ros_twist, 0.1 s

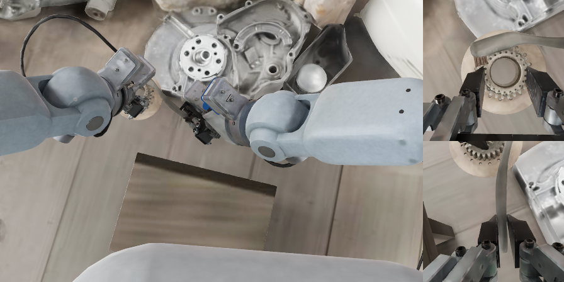R 435 91 148, 28 50 -82, 87 -49 0, 10. L 475 193 155, 41 -12 -91, -60 -78 -17, 38. Camera 90 20 1186, 28 2 -96, 8 -100 0

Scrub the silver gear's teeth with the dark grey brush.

right_twist: {linear: {x: -0.024, y: -0.041, z: -0.015}, angular: {x: 0.00, y: 0.00, z: 0.00}}
right_gripper: {position: 0.000}
left_twist: {linear: {x: 0.000, y: 0.000, z: 0.000}, angular: {x: 0.00, y: 0.00, z: 0.00}}
left_gripper: {position: 0.019}
